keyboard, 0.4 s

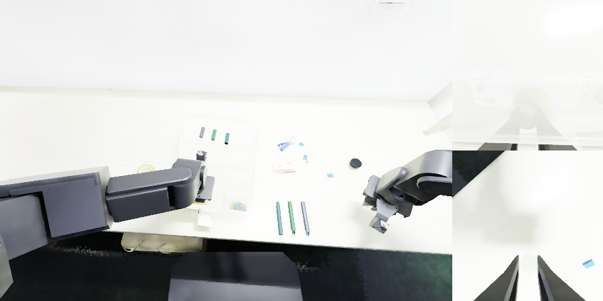R 404 579 164, 3 100 0, -80 3 60, 20. L -93 593 194, -1 100 -2, 99 1 -15, 18. Base. Camera 645, -1 86 52, 100 1 0

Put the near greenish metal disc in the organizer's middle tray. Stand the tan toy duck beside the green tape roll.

R> a102 r22 w26 i1 q7 x11 L> d8 r52 w7 l1 x5
